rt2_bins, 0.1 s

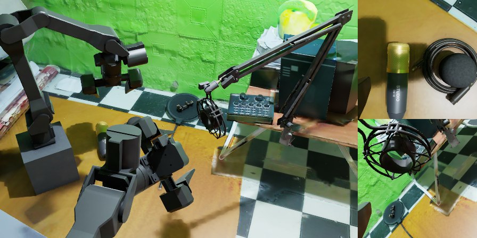R 237 -145 379, 87 38 -31, 12 -77 -63, 85. L 250 345 215, 5 40 -91, 98 -20 -4, 86. Camera -22 -620 927, 36 67 -64, 88 -47 0

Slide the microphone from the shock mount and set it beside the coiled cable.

0 128 128 128 128 128 128 0 129 127 130 128 128 128 2
